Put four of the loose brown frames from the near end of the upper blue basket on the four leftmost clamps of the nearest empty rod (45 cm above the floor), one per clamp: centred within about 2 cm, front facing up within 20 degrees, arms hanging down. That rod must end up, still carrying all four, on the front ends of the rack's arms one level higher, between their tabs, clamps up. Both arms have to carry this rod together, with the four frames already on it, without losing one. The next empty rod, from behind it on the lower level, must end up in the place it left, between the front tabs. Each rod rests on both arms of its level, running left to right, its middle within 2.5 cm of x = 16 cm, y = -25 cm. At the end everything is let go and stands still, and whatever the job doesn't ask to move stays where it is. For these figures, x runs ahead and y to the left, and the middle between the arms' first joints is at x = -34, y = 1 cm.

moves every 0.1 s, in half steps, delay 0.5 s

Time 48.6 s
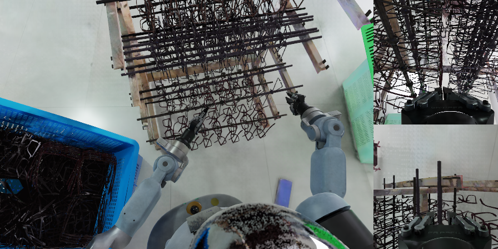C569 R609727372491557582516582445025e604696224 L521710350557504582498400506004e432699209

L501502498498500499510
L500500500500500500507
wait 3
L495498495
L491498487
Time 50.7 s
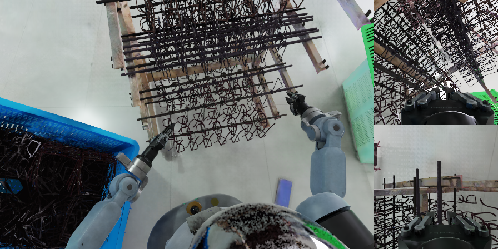C569 R609727372491557582516582445025e604696224 L480710327558514581560425470013e399671188

L445488435512522545500
L452490433512524545500
L451494428509526544500
L450500426505528543500
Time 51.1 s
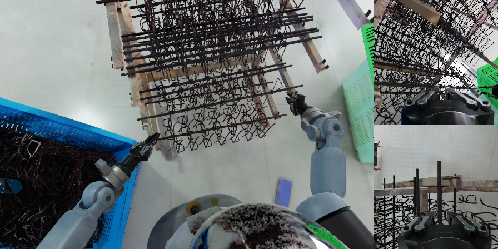C569 R609727372491557582516582445025e604696224 L470708315562523575574450455013e391655182

L448502425504528545500
L448504425504528545500
L443506420499528541500
L440510417495530540500
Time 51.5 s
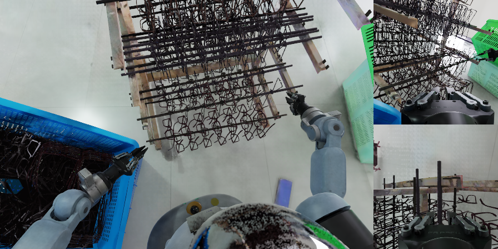C569 R609727372491557582516582445025e604696224 L459707300565538566576480438013e386636175

L434510417495530542500
L433510419496530543500
L428510416493530542500
L425508413487530540500
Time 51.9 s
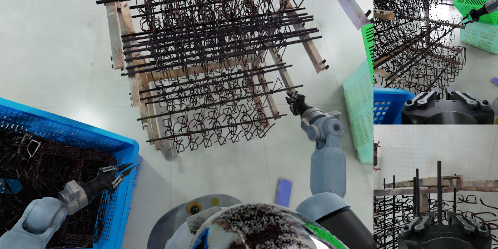C569 R609727372491557582516582445025e604696224 L447710283562558553563503423013e386617169

L420506415487530540500
L418504415487530540500
L414500414483528539500
L412494415481528538500
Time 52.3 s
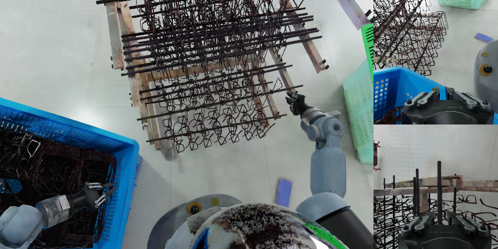C569 R609727372491557582516582445025e604696224 L432714264550579536540515410013e390601166

L407490416479528538500e528434510
L407488416479528538500e529434514
L439504435485518525500
L477520456493508510500
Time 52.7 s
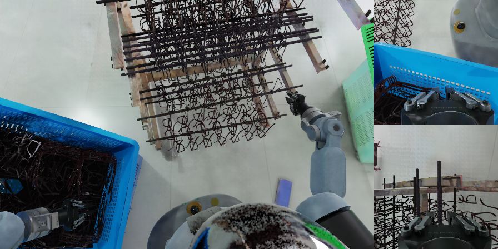C569 R609727372491557582516582445025e604696224 L413715245530594517515513402013e395587164

L493524471
L501518482
L500512492
L502510494
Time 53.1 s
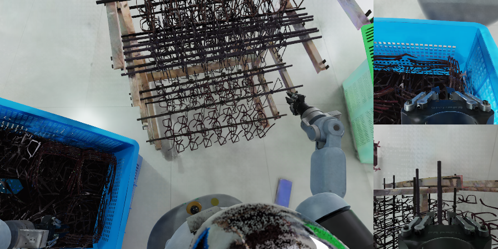C569 R609727372491557582516582445025e604696224 L395714230506600501495501400013e399578165

L501506496
L501502498
hold
hold
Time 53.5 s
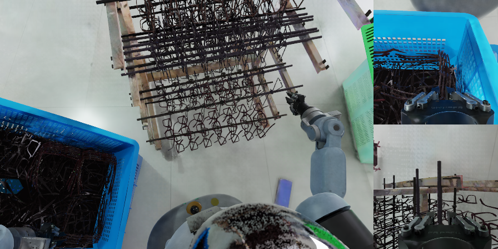C569 R609727372491557582516582445025e604696224 L394718226505600500493500400013e399577166

L498508501
L497514503500502500500
L498514506
L500512508
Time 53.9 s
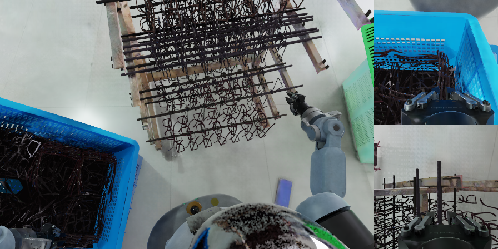C569 R609727372491557582516582445025e604696224 L394718225505600500493500400013e399577166

L500510508
L500508508
L500508508
L500510508
L500510506
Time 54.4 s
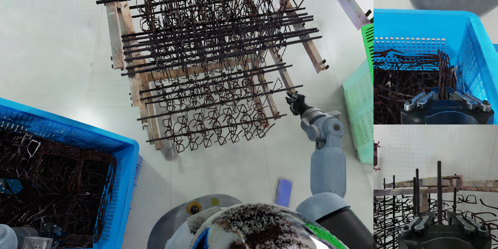C569 R609727372491557582516582445025e604696224 L394721226505600500493500400013e397580166

L501510504
L499506502
hold
hold
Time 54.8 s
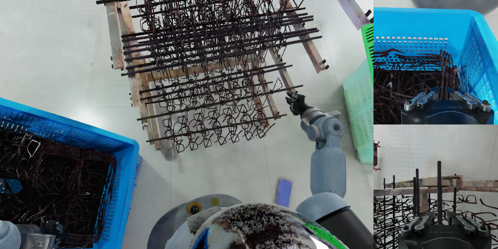C569 R609727372491557582516582445025e604696224 L394723228505600500493500400013e396582167

hold
hold
L500500500500500500487
L500500500500500500487
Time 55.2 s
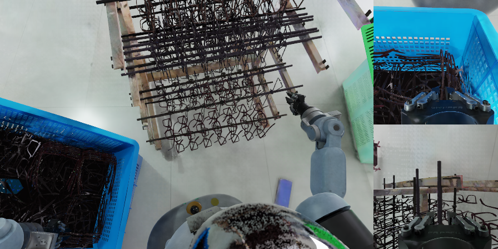C569 R609727372491557582516582445025e604696224 L394724229505600500493500400013e395584167

L500500500500500500494
hold
hold
hold
hold
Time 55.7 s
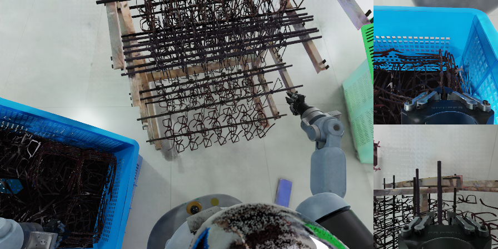C569 R609727372491557582516582445025e604696224 L394724229505600500493500400004e395584167

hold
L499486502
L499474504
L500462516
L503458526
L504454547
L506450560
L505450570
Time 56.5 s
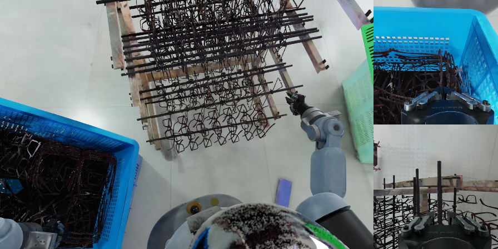C569 R609727372491557582516582445025e604696224 L394722229505600499493500400004e395583167

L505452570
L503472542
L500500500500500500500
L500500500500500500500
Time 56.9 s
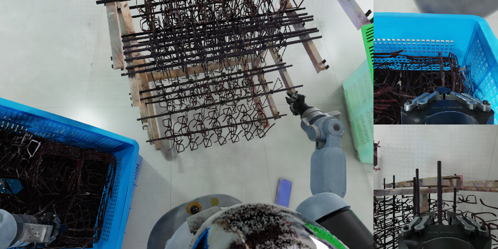C569 R609727372491557582516582445025e604696224 L395713236505600499493499400000e395584167

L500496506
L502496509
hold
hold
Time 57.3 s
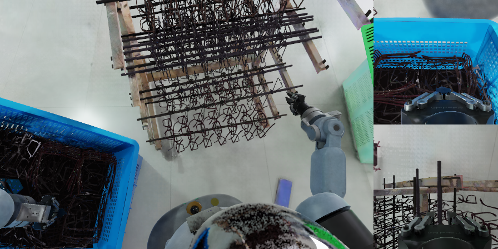C569 R609727372491557582516582445025e604696224 L396707244505600500493500400000e392589167

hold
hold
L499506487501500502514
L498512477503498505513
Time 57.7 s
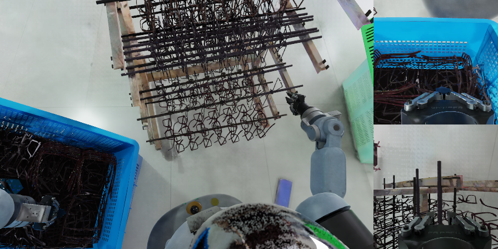C569 R609727372491557582516582445025e604696224 L396707245505600500492500400000e393588167

L497520458501498511511
L498528448503498513500
L502532447504500509500
L502532449502500509500
L499528465
L502524478
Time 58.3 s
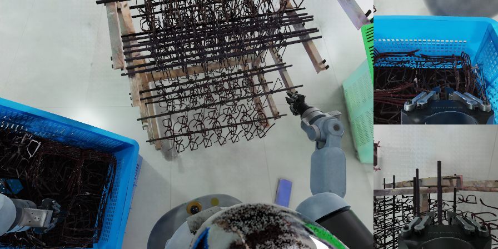C569 R609727372491557582516582445025e604696224 L395709241500600502494502400013e395584166

L499518489
L500512494
L501506498
hold
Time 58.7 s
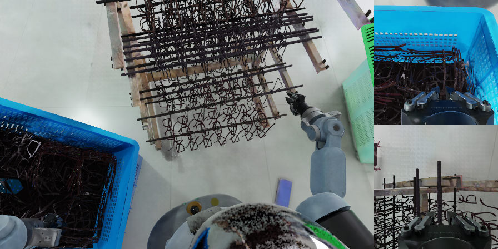C569 R609727372491557582516582445025e604696224 L394716232494600504494503400013e399578165

hold
hold
L499508502
L499516502499498504500
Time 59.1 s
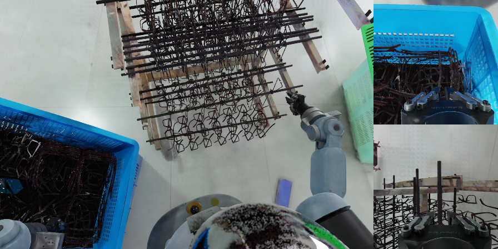C569 R609727372491557582516582445025e604696224 L394718231494600504494503400013e398579166

L499518502
L505516504
L502510501
L498510499
L498512501
L499510502
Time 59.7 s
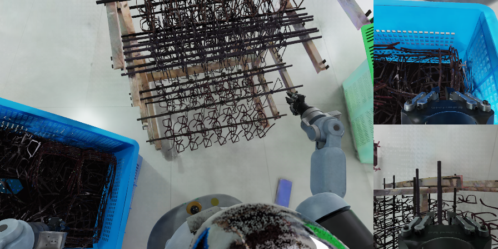C569 R609727372491557582516582445025e604696224 L394721231492600503495503400013e397581166

L498510501
L498512501
L498508501
hold
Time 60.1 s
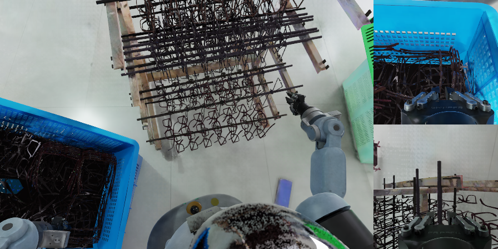C569 R609727372491557582516582445025e604696224 L394723231492600503494503400013e395583167

hold
hold
hold
L500500500500500500487
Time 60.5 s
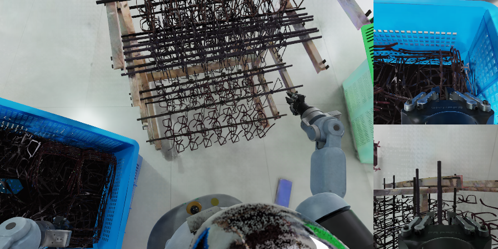C569 R609727372491557582516582445025e604696224 L394725231492600503495503400013e394585167

L500500500500500500487
L500500500500500500494
hold
hold
hold
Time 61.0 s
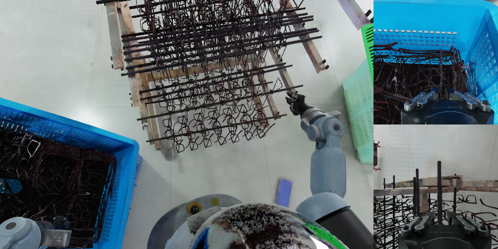C569 R609727372491557582516582445025e604696224 L394725231492600503495503400006e394585167

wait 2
L504498495497498503497
L507498490494496507497
L510496486493496509497
L511496484493496509497
L513496485498496508497
L514496487504496509497
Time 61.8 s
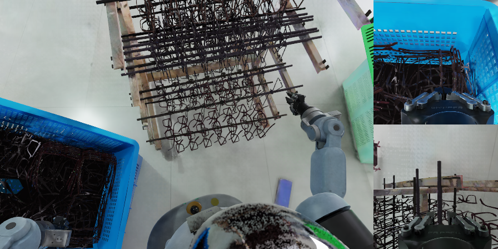C569 R609727372491557582516582445025e604696224 L394725231491600502495502400004e394585168

L514496487506494510497
L516494488504494507497
L511496491
L511496491503498505497
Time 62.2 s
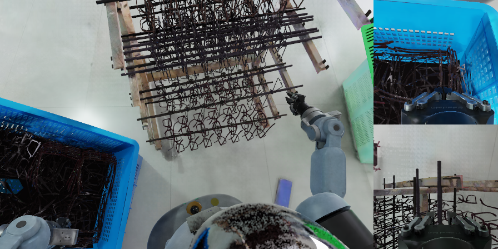C569 R609727372491557582516582445025e604696224 L396724229485599499499499400004e394585168

L513496489506496508497
L511496491503496505497
L505498495
L503498497
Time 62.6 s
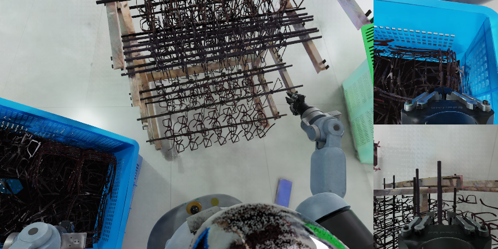C569 R609727372491557582516582445025e604696224 L397723228479598502502503400004e395583168

hold
hold
hold
L503492497501500498498
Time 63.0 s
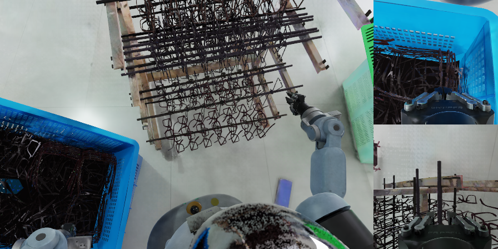C569 R609727372491557582516582445025e604696224 L399723226475597504504505400004e396582168

L505484497503502497498
L502476501504504495498
L498472501502502494498
L491466510500504494498
L487462517500506492497
L484456543500508492497
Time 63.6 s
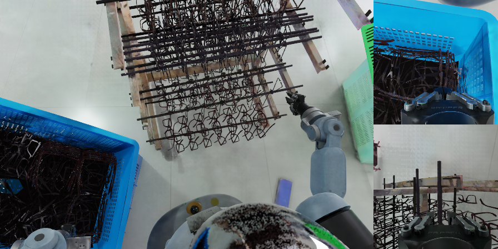C569 R609727372491557582516582445025e604696224 L400721226477597505504506400004e397579167

L485454560496508493497
L487464561499506496497
L490478543501504496497
L495488526
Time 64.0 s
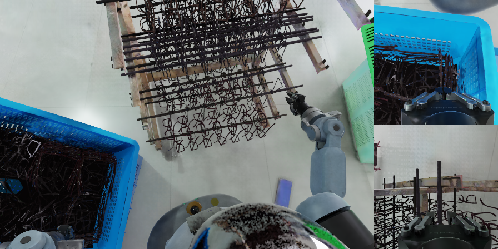C569 R609727372491557582516582445025e604696224 L401715227484599505501506400004e401575165

L494490521501502498497
L497492518
L498492516498502499497
L498494514
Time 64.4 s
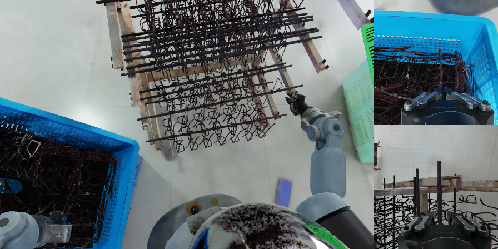C569 R609727372491557582516582445025e604696224 L399708236489599503496503400004e400577164

L498494516501502498497
L499494512
L498496508
L497500503
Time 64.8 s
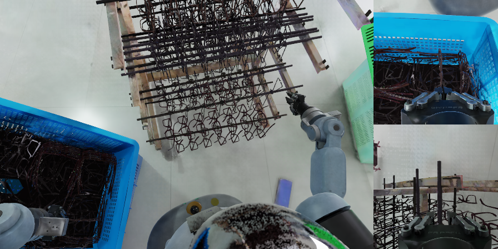C569 R609727372491557582516582445025e604696224 L399706240491600503495502400004e398579165

hold
hold
hold
hold
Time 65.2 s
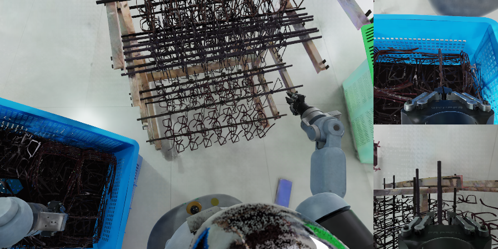C569 R609727372491557582516582445025e604696224 L399705242491600503494502400004e397581165

L524488505501498490497
L547478509503494482497
L571464520508490473497
L594456522510488465497
L604458529511486460497
L613462536510482455497
L611464541510480455497
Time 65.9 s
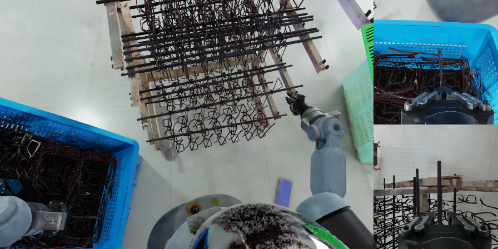C569 R609727372491557582516582445025e604696224 L404703243499600503497503400004e397581164

L609466543510480455497
L604468544507480454497
L600468544505480454497
L591468546505476454497e483528510
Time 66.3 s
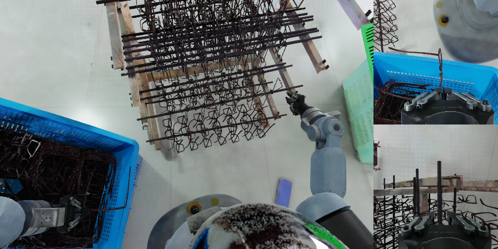C569 R609727372491557582516582445025e604696224 L427695249529595512511509401004e398583161

L587468547504476455497e484528512
L581472543500476454497
L577470544500476454497
L567474544498476456497
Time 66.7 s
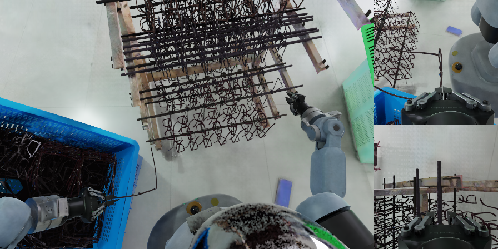C569 R609727372491557582516582445025e604696224 L451687259557579524529508405004e395590161

L562474544496476455497
L554476546492474454497
L550478543492474454497
L542482543490476456497
